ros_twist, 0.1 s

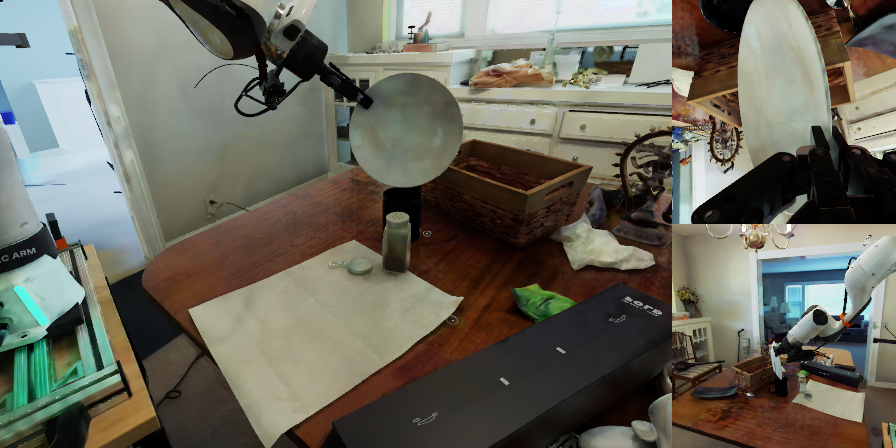R 609 -151 277, 72 -33 -61, 49 86 11, 8. Camera 117 -687 382, 53 71 -46, 78 -62 -6

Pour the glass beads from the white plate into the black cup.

twist: {linear: {x: 0.007, y: 0.020, z: -0.004}, angular: {x: -0.07, y: 0.10, z: -0.01}}
gripper: {position: 0.000}
